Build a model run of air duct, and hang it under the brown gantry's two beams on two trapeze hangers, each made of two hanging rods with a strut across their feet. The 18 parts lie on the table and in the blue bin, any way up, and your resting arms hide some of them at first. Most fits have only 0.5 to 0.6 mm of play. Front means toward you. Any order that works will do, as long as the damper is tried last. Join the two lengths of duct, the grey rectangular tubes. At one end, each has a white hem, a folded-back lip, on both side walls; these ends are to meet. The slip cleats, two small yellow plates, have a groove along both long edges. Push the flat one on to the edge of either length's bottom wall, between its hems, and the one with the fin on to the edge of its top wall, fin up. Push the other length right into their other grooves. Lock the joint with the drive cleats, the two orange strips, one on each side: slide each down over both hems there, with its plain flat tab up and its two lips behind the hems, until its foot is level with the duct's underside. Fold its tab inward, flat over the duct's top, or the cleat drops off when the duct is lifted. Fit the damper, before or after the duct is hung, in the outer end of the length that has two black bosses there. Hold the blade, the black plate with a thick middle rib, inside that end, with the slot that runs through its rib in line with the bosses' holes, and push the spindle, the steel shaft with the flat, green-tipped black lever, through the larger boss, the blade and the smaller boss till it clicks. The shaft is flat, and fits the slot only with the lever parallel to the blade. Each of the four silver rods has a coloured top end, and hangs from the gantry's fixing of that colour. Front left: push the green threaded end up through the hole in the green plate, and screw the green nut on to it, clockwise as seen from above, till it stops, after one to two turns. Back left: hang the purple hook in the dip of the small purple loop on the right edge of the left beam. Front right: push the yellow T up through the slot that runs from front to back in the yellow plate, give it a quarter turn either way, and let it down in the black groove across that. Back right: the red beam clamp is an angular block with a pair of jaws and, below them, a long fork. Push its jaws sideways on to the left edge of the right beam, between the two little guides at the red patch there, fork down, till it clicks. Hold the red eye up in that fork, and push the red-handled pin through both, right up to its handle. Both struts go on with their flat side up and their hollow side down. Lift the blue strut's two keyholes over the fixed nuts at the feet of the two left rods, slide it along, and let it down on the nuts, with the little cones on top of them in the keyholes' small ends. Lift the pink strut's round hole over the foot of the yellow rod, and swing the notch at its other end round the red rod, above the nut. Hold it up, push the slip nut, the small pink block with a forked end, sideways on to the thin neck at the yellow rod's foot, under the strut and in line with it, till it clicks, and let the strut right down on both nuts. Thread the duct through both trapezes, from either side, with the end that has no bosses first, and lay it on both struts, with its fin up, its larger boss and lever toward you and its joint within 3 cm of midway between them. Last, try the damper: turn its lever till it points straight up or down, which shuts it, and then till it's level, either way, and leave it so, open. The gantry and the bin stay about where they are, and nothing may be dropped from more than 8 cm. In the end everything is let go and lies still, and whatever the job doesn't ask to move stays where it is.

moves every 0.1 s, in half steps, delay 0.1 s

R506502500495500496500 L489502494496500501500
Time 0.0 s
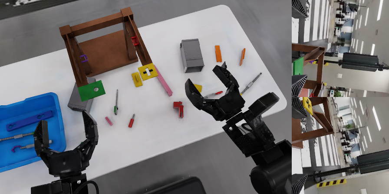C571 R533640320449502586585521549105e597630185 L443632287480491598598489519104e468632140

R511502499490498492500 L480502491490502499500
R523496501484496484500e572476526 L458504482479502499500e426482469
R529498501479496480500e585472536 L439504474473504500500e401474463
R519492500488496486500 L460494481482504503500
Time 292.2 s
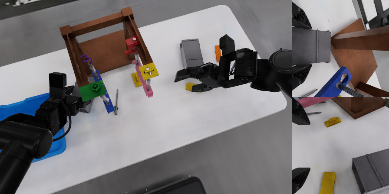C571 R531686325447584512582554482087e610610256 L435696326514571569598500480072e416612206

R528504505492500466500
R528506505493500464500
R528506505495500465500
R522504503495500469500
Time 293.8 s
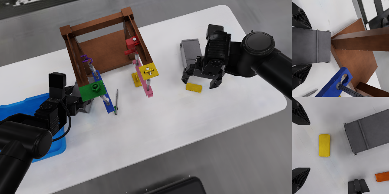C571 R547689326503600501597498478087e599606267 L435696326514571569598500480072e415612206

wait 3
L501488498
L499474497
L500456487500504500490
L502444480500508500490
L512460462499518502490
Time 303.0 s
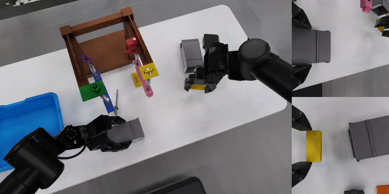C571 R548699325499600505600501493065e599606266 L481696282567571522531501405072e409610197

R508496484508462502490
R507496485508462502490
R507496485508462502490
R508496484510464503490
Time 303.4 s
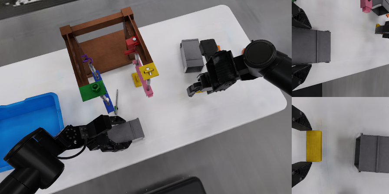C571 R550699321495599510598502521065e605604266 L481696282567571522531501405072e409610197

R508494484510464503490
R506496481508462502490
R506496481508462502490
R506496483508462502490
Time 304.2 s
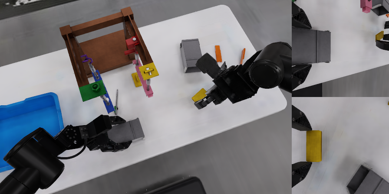C571 R553699314485598515572500569065e614597263 L481696282567571522531501405072e409610197

R464502474503462497490
R459504470501462496490
R449506471499462496490e470514513
R442508471500462494490e460516519
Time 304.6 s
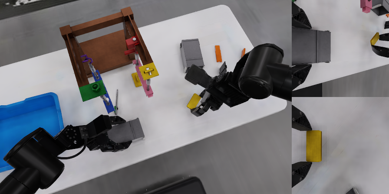C571 R547700309484598513550497586065e612597265 L481696282567571522531501405072e409610197

R431508467500464494490
R433510467498464493490
R456504481497478495490
R459504482500478494490
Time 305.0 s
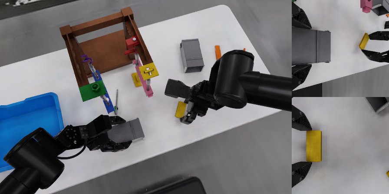C571 R534702303486599508527496596065e602600270 L481696282567571522531501405072e409610197

R448508479501470492490
R452506478497478495490
R461506485500478494490
R451510482501470490490
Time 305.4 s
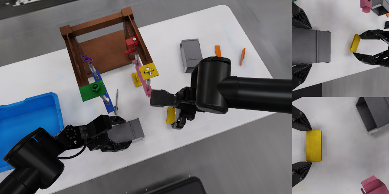C571 R525704299489599505510496599065e593600273 L481696282567571522531501405072e409610197

R456506479499478496490
R461506485500478494490
R458508486501474492490
R452504480499476496490
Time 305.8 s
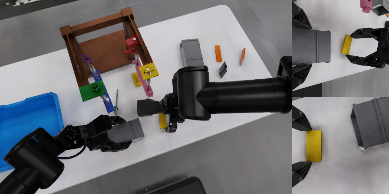C571 R516706295494600503492496600065e583599276 L481696282567571522531501405072e409610197

R471504491500482494490
R473504493499484496490
R473502491501486498490
R480502496501490496490
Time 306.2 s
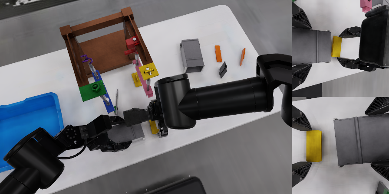C571 R509707291496600502478498598065e573598278 L481696282567571522531501405072e409610197

R483502494501492496490
R484500499501494498490
R488500498501494498490
R485500499501492498490
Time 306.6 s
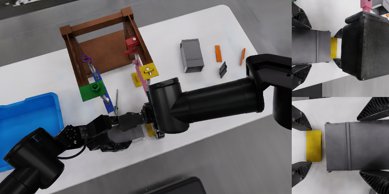C571 R506707290498600502473498596065e569597278 L481696282567571522531501405072e409610197

R487502496501492498490
R490500499
R494498500
R497498503
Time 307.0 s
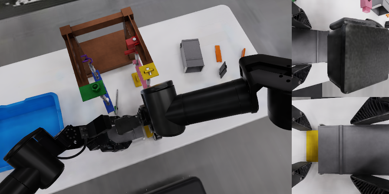C571 R504708289499600502469498595065e566597278 L481696282567571522531501405072e409610197

R499498504
hold
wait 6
R496502501498500499490
R491506503
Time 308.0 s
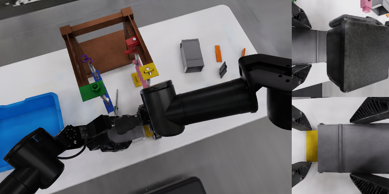C571 R503708289499600502469498595065e565597278 L481696282567571522531501405072e409610197

R492504504
hold
hold
R496502499
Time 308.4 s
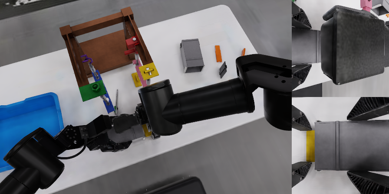C571 R502708290500600501469499595065e564597278 L481696282567571522531501405072e409610197

R492502498
R489500494
R487500494
R485500495
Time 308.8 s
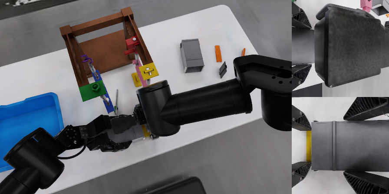C571 R501708289500600502468498595065e562597278 L481696282567571522531501405072e409610197

R485500495
R487500494
R487500496
R492500498
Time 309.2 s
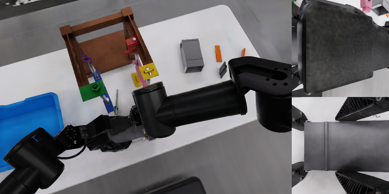C571 R498708288500600501468499595065e560598277 L481696282567571522531501405072e409610197

hold
hold
hold
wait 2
R500500500500498500514
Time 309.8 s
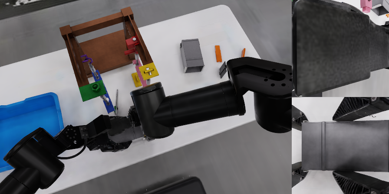C571 R497708288500600501468499595065e559598277 L481696282567571522531501405072e409610197

R500500500500498500509
R500500500500498500507
hold
hold
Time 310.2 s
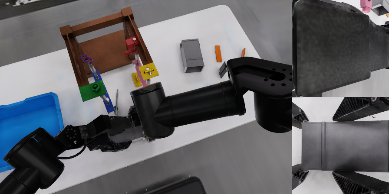C571 R497708288500600501468499595073e560598277 L481696282567571522531501405072e409610197

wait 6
R511494504
R523490506
R542478512
R554468514499500502500
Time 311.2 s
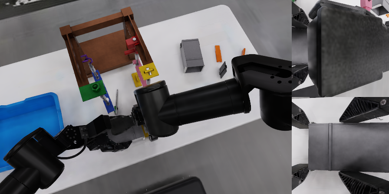C571 R501707289499600501467499594073e563596278 L481696282567571522531501405072e409610197

R547458517503504505460
R531454514503506505460
R512468514506514515460
R506486521511524523478
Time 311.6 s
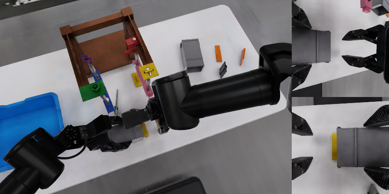C571 R509699292495600503471496596040e576593280 L481696282567571522531501405072e409610197

R508498513509528524489
R503498511509526524500
R504500514511526525500
R504500514511528525500
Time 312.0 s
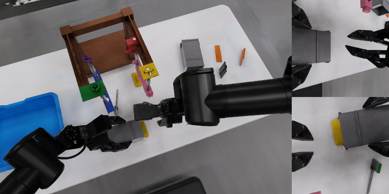C571 R510698297480597515491483598024e589598275 L481696282567571522531501405072e409610197

R506500513509528524500
R504500514509526524500
R506500515509528524500
R508500515509528524500
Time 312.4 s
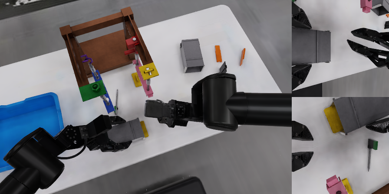C571 R511697301467590528515475596024e601604267 L481696282567571522531501405072e409610197

R510502516511528525500
R510502516511528525500
R509504511509526524500
R510502516510526522500
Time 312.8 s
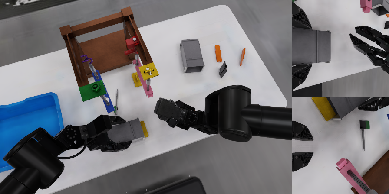C571 R512697305458580543538472588024e609608258 L481696282567571522531501405072e409610197

R511504516510528522500e522526452
R513504519510528522500e516528451
R514508515510528522500
R511506516511528525500
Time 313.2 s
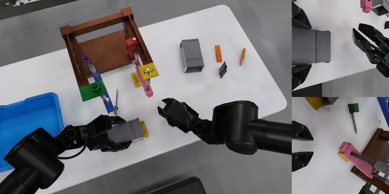C571 R513696309455568558559474576024e613613250 L481696282567571522531501405072e409610197

R505508516509528524500
R500508519510528522500
R482504523510528522500
R472508527510528522500
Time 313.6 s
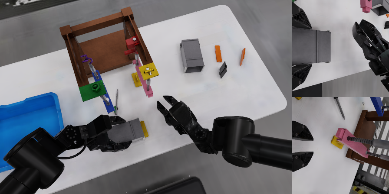C571 R512695314457554573577480560024e611620243 L481696282567571522531501405072e409610197

R454504531510526522500
R455508529508524520500
R465504522506518515500
R475508517503514509500
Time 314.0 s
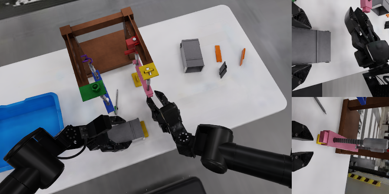C571 R502695319463542583589490545024e598629238 L481696282567571522531501405072e409610197

R477504520506512508500
R475504517504512508500
R482504515502510507500
R486502512503508505500
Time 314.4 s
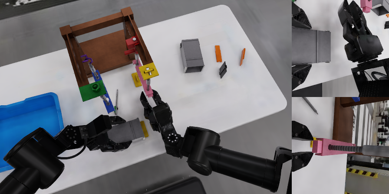C571 R497696322467537587593495537024e588633236 L481696282567571522531501405072e409610197

R492502510503506503500
R491502510501506503500
R492502510501506504500
R489500509503506505500
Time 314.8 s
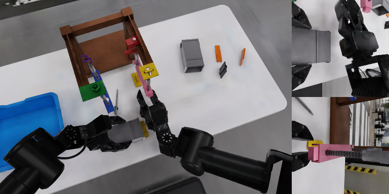C571 R494695324469534589594497534024e583634235 L481696282567571522531501405072e409610197

R493504508501506503500
R496504505
R503502505
R503502503
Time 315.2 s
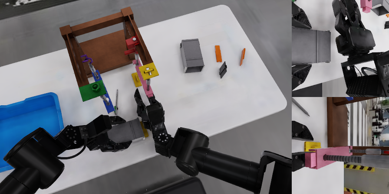C571 R492696325471533590595499531024e579635235 L481696282567571522531501405072e409610197

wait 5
R499502508
R497506516
R491514533500498500500
R488520542
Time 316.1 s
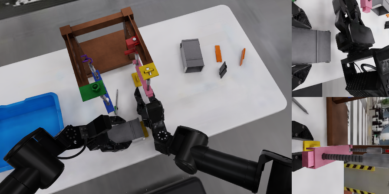C571 R491697328471533590595499531024e577635236 L481696282567571522531501405072e409610197

R496514532500500500500
R496512526
R494514525498498499500
R494510525
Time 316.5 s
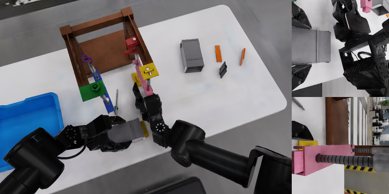C571 R490700334470533589595499532024e571634238 L481696282567571522531501405072e409610197

R496506518
R496506513
R496506513e486492518
R498506514e486490518
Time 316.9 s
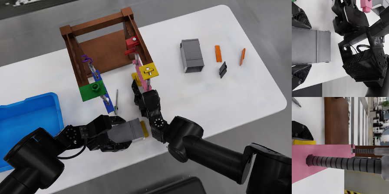C571 R489701338470534589595500532024e567633240 L481696282567571522531501405072e409610197

R493502508
R493506508
R492506510
R498504508
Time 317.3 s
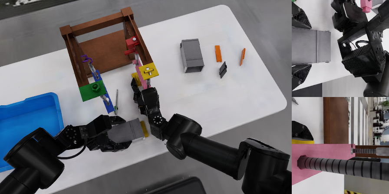C571 R487702340470534589595499533024e564632243 L481696282567571522531501405072e409610197

R501502504500500500477
R500502500499500502477
R500500500499500502486
hold
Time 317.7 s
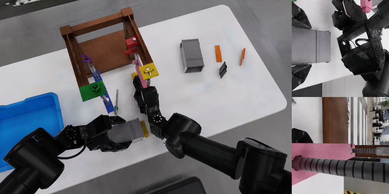C571 R487702341470533589595500532003e563631243 L481696282567571522531501405072e409610197

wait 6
R506490483
R512480464503500499499
R514474446
R511472434
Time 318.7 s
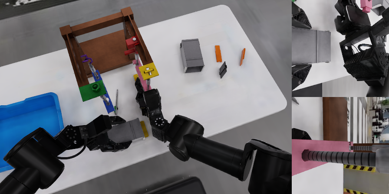C571 R490700337471533590595499532003e569632242 L481696282567571522531501405072e409610197

R505482458
R505482458
R516476446
R507486458
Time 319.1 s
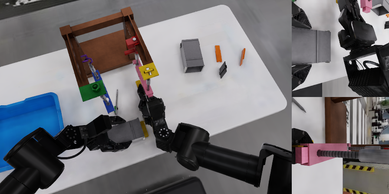C571 R493695327470533590595499532003e580633239 L481696282567571522531501405072e409610197

R506486456
R516478444
R510488457
R508488456
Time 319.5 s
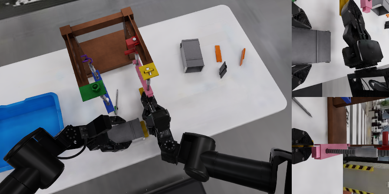C571 R496692318470533590595499532003e588633236 L481696282567571522531501405072e409610197

R518480445
R511490455
R503494453
R507490439
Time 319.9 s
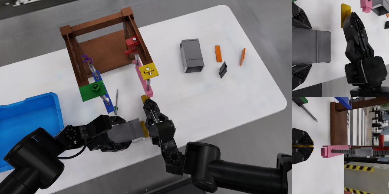C571 R498689309470533590595499532003e594633233 L481696282567571522531501405072e409610197

R503498438
R501500446
R500498454
R500502456500502500499
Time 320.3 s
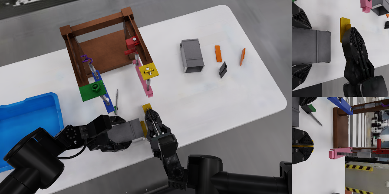C571 R499688299470533590595499532003e596633229 L481696282567571522531501405072e409610197

R499502464e498506474
R495502469
R499500479
R499498489
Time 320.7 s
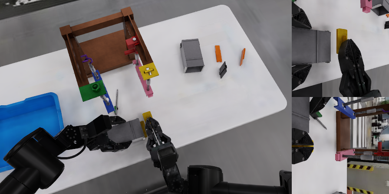C571 R500688292471533590595499531003e597634225 L481696282567571522531501405072e409610197

R497500489
R499500485
R497500482
R497498482
